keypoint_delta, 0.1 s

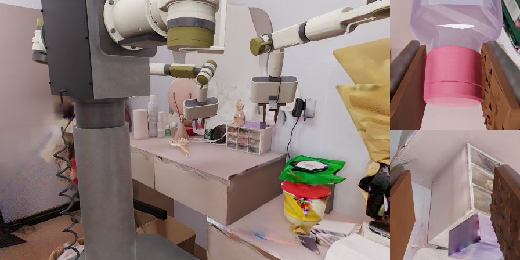R 282 145 974, 8 88 47, -99 1 15, 33. L 20 216 1222, -4 73 68, 98 -11 18, 23. Camera 322, 0 19 98, 100 0 0

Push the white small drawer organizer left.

R518548525469489523535488513 L492474491493508487539508492
